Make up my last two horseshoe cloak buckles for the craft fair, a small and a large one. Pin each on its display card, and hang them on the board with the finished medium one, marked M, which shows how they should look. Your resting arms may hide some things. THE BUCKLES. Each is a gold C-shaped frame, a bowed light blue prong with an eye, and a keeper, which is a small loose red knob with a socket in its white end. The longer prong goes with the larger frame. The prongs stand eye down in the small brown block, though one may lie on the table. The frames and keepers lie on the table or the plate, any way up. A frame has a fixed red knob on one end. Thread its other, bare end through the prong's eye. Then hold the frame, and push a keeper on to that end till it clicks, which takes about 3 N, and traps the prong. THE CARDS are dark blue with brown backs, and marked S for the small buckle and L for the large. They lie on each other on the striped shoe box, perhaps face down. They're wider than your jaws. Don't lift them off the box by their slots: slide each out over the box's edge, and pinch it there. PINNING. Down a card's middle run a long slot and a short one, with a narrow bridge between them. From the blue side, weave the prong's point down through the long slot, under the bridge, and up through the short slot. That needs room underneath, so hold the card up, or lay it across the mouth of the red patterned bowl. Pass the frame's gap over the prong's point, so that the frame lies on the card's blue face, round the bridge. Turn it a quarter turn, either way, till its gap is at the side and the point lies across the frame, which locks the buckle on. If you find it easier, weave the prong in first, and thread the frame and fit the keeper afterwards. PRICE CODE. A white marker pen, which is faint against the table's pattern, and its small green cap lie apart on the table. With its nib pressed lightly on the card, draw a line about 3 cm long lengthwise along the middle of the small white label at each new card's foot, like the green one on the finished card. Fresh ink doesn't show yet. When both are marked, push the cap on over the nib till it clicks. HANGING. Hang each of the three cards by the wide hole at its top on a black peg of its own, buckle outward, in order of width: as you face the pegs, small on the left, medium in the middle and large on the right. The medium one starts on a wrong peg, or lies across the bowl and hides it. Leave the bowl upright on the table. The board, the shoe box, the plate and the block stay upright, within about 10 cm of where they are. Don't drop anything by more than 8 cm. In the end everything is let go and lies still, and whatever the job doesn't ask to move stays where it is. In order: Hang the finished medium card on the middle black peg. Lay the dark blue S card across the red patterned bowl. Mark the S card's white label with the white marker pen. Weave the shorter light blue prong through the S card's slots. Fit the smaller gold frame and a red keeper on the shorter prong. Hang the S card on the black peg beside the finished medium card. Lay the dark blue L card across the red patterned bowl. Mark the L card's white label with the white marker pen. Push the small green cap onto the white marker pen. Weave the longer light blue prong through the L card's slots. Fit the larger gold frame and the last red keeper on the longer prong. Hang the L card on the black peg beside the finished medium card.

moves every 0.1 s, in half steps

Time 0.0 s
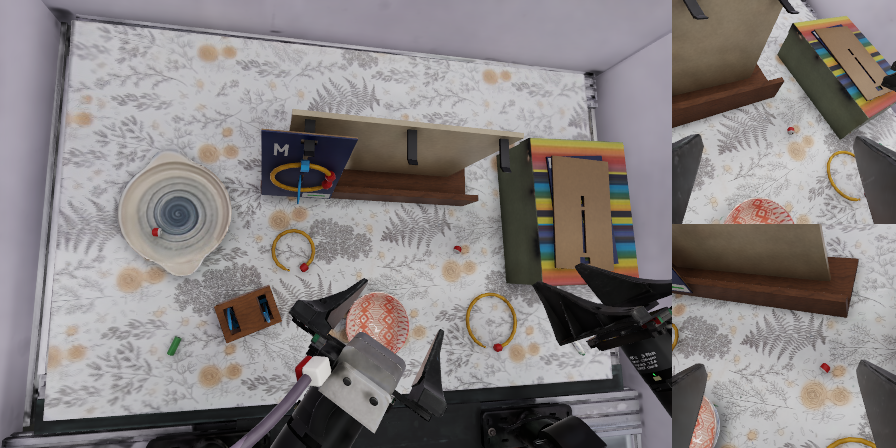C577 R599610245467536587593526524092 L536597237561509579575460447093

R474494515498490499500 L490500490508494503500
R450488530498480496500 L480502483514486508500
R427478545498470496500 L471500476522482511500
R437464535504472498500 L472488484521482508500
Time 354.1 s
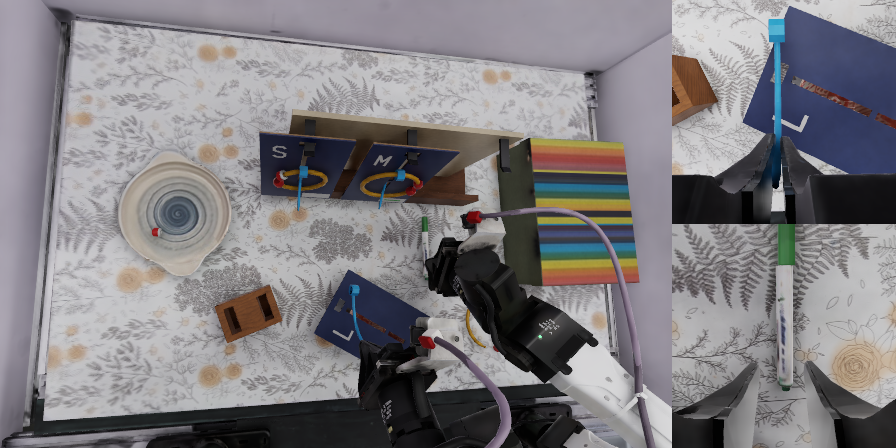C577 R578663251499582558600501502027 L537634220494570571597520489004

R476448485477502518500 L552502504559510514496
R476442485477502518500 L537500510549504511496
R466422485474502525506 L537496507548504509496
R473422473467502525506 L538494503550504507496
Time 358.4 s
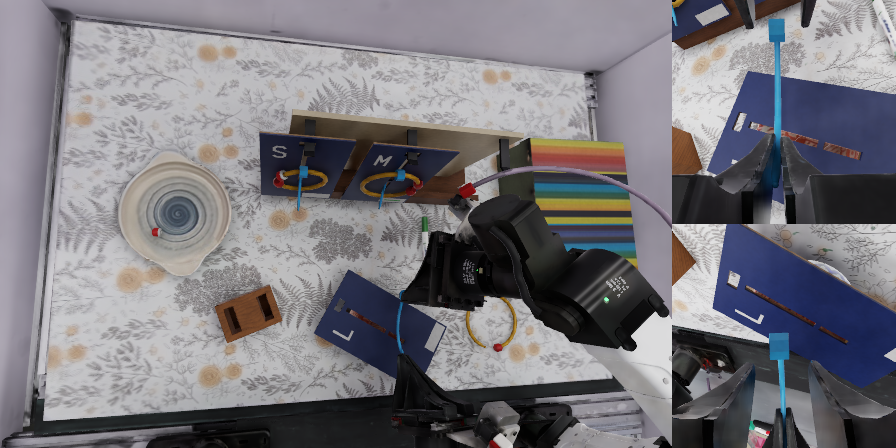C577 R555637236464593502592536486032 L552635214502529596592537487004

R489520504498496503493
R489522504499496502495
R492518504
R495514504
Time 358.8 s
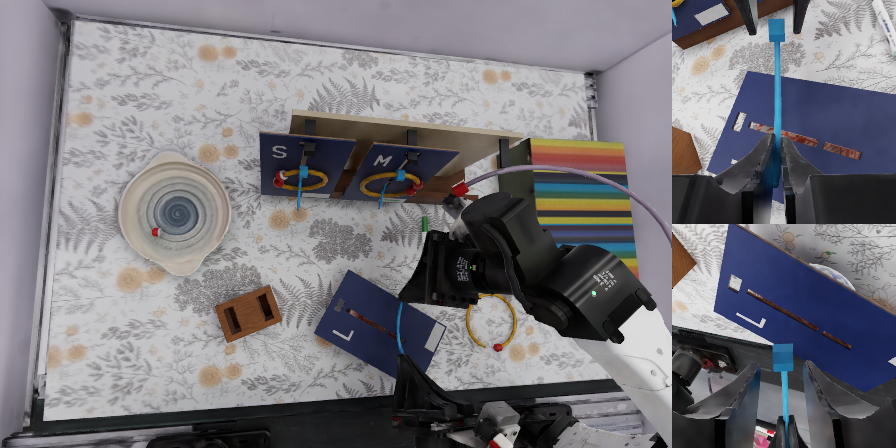C577 R554639237464593501592536486027 L552635214502529596592537487004

R496512502
R498510503
R498510503
R498510503
R499510502
R500508500
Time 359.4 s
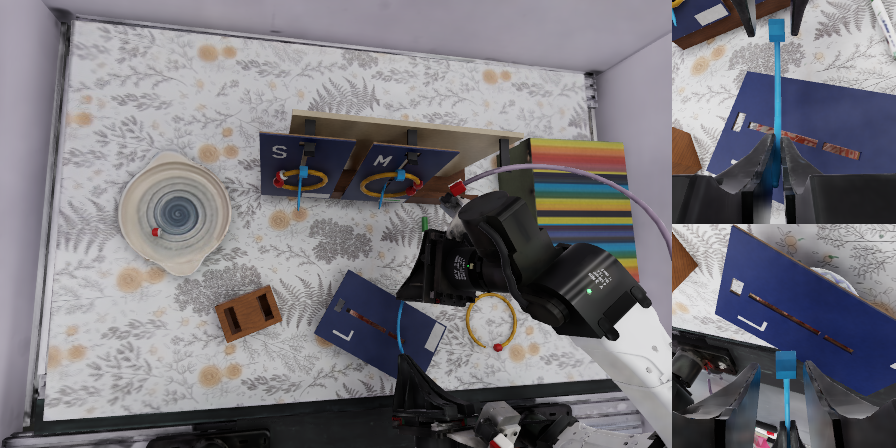C577 R554639237463593501592537487027 L552635214502529596592537487004

R501506498
R502506497
R504506495
R504506495
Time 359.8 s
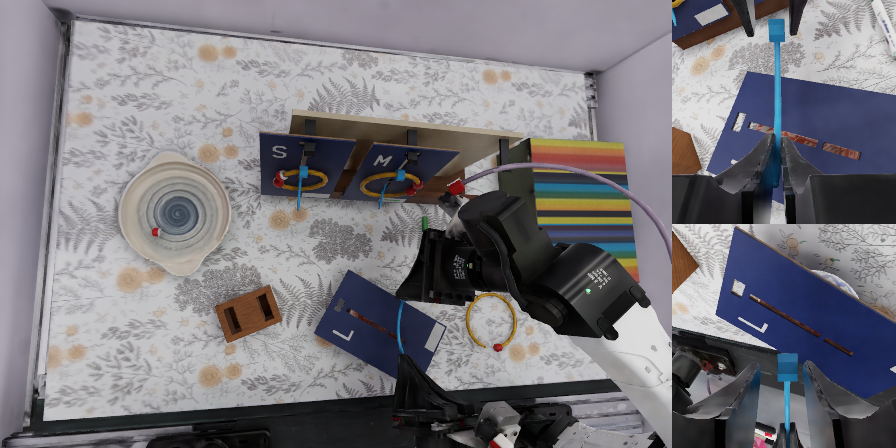C577 R553640237463593501592537488026 L552635214502529596592537487004

R504506495
hold
hold
hold
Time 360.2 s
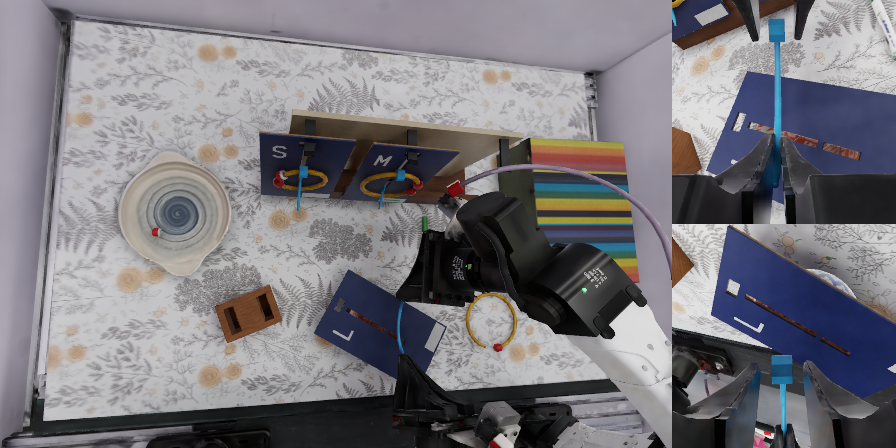C577 R554640237463593501592536487026 L552635214502529596592537487004

R500498500500500500474
R499498502500500500474
R500498500500500500485
R500498500500500500489
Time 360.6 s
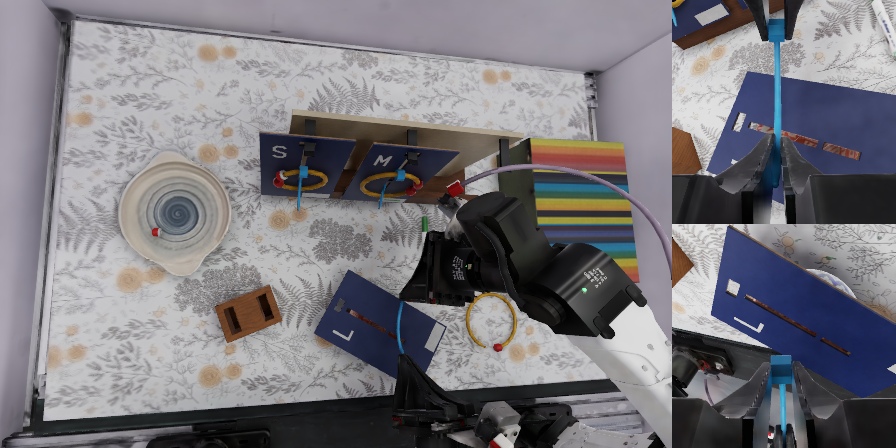C577 R554640237463593501592536488012 L552635214502529596592537487004

R500498500500500500489
R500498500500500500489
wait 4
L499500502500500500520
L499500502500500500520
L499500502500500500518
hold
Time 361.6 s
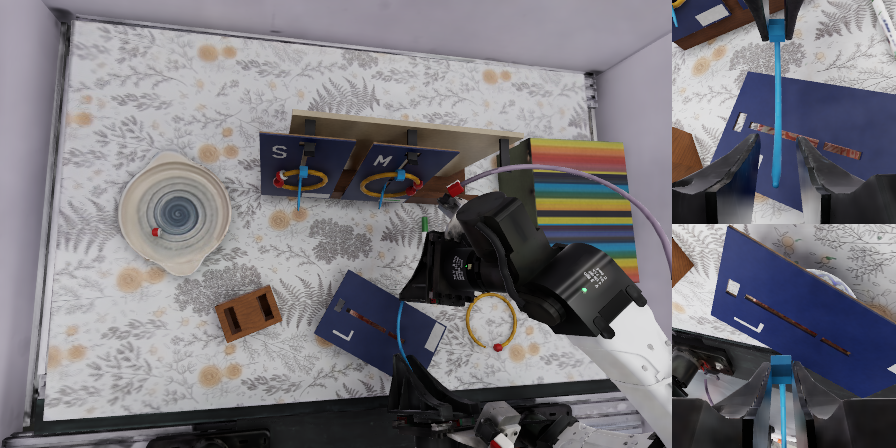C577 R554640237463593501592536488012 L552635214502529596592538487023

hold
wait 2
L501494476
L500488453
L500482433
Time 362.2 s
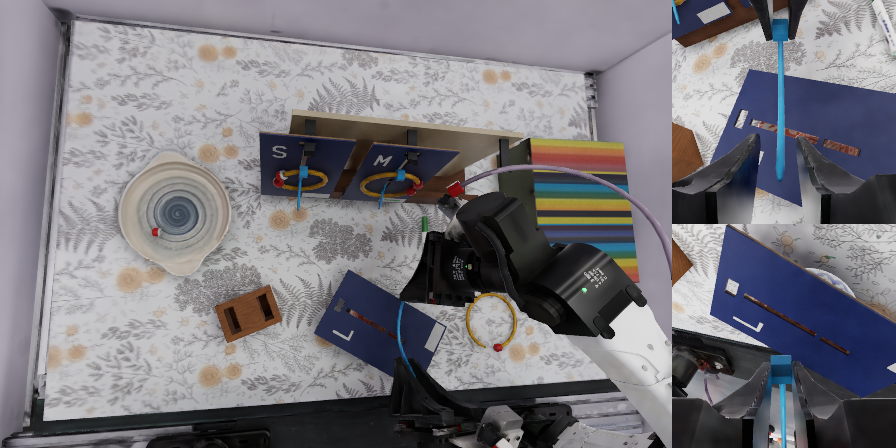C577 R554640237464593500592536487012 L553634211502530595592536487023

L498484422
L486494448499508514500
L479500475498518526500
R492494504514492505490 L476504495497526535500
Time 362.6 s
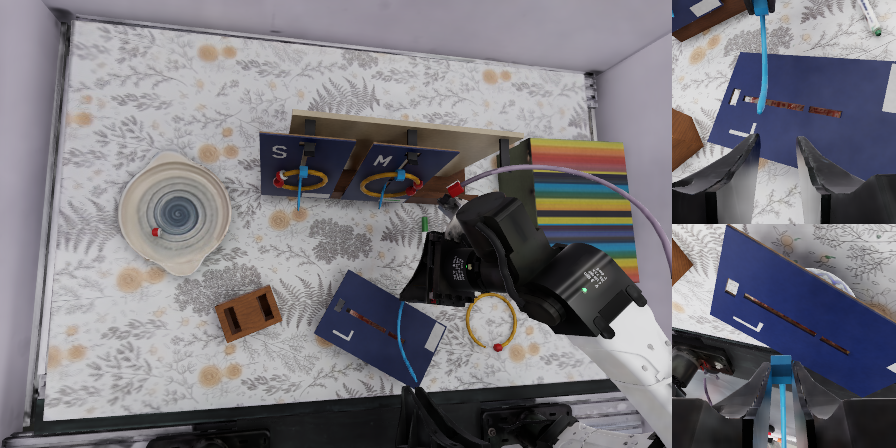C577 R554640237464593500592536488012 L553633203506531595589541481023

R485490506527484507490 L480506500493532537500
R478486509537478510490 L493504500491536536500
R480484507547474510490 L500510500491538536500
R480474510553474512490 L503520500491540538500
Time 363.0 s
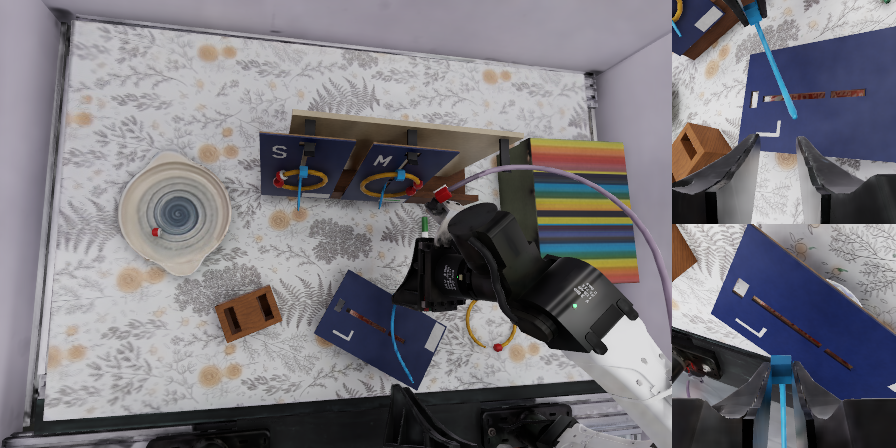C577 R550641236460592506592540502012 L550633203515536592576555466023

R478470516556474514490 L503524500493542540500
R476470519558474516490 L503526500493542540500
R473474523558474516490 L504526501493544537500
R473476520558474516490 L504528501494544535494
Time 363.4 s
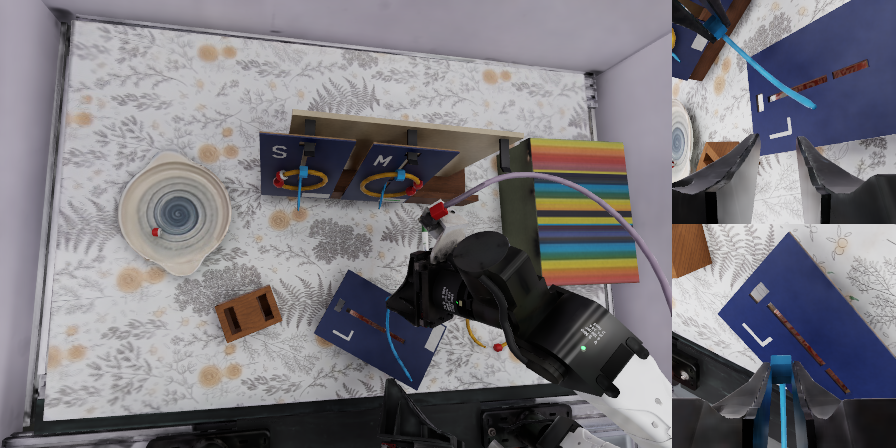C577 R547639235454587518588542522012 L549636204522542588559566453023

R472472521558476516490 L502532501495546534494
R470468520560476517490 L502534501495546534492
R469464522560476517490 L502536501496546532500
R469462519561476518490 L503538502496546532494
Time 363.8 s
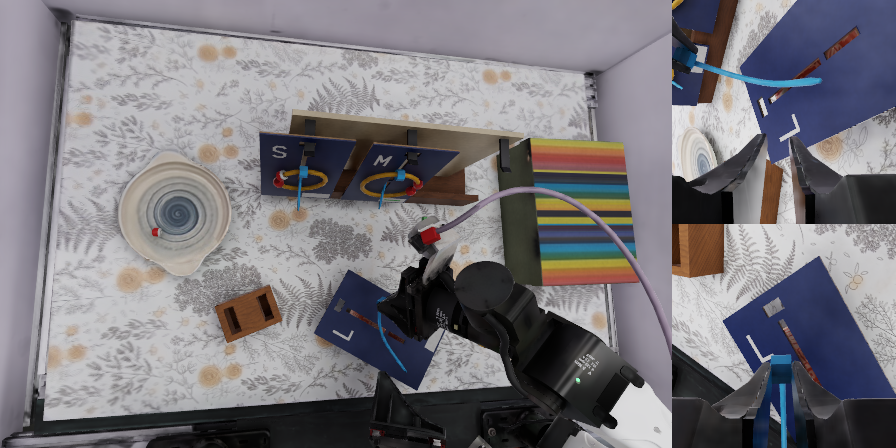C577 R543638234445578529580540546012 L546642205531550581532575442014

R467462518561476518490 L503542502497548530500
R468462516561478518490 L502546504496548529495
R465458517563478519490 L504548505497548528500
R465456517562478521490 L516546512497536518500
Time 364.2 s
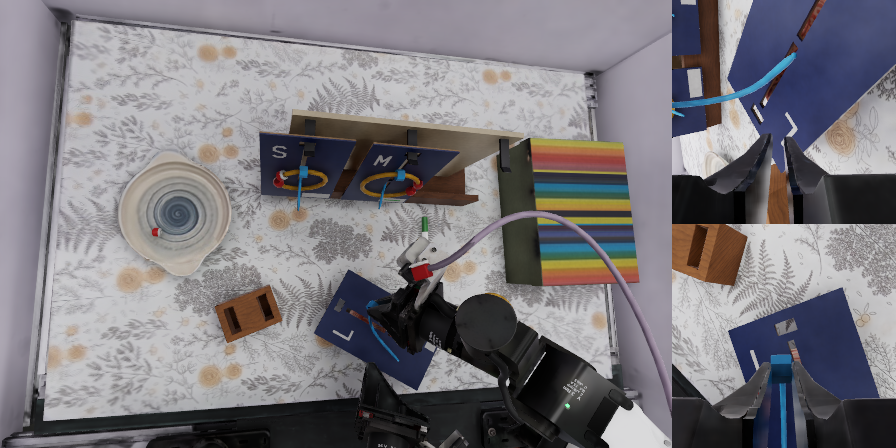C577 R538638233436568536570531565012 L544649207536557574507577437008

R466454515562480521490 L527546517497526508500
R474454518550488520490 L530532513497516498500
R474452515550488520490 L526526505498512496500
R473450513553486522490 L521516495496510495500
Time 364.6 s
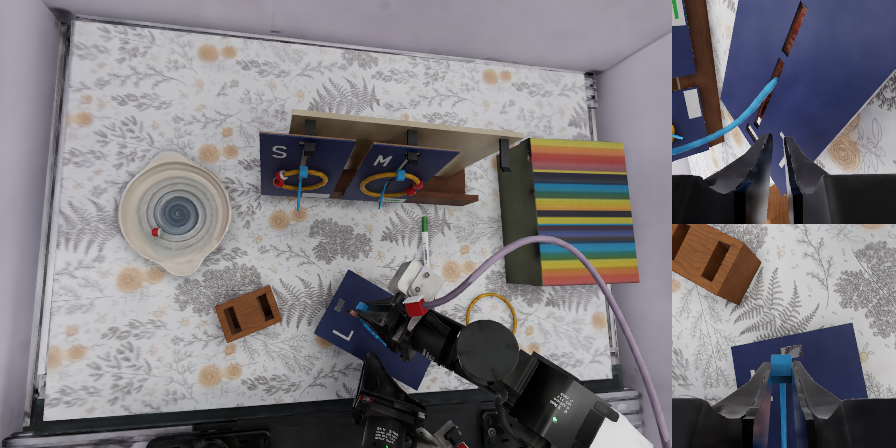C577 R534636232429558540560521577012 L545653210539559571500577436008

R472452507556484522490 L515510494498508493500
R473452503553484522490 L512512494498506496500
R475448507549488521490 L509512494
R483454512540494520490 L506510495
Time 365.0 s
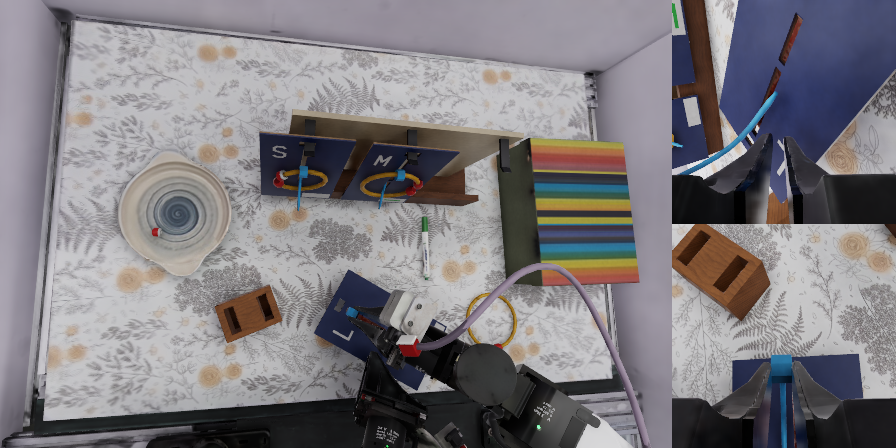C577 R530636230422547541551509586012 L547653210541558570500577436008

R489462514531498518490 L505506496
R495472514525502516490 L502506497
R497480510522502517490 L502504497
R498482509519504514490
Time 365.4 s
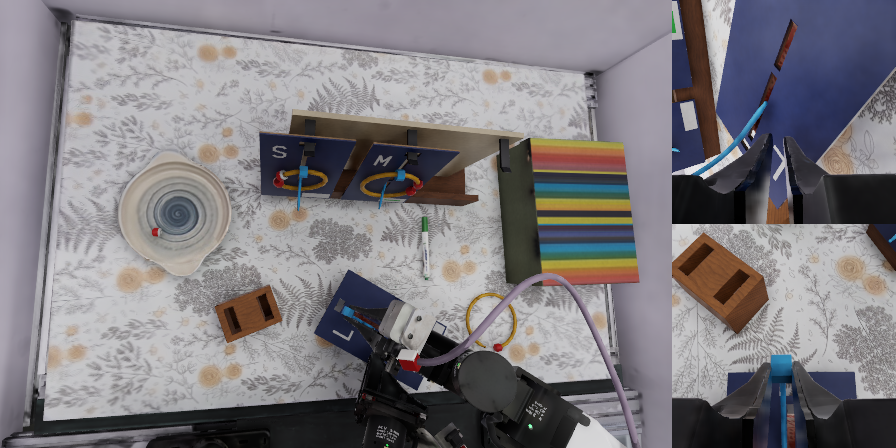C577 R529636231420541542548503588012 L547654209542559569500576436008

R500478510515504514490
R502476511512504511490
R504478511510506510490
R504482511508506509490
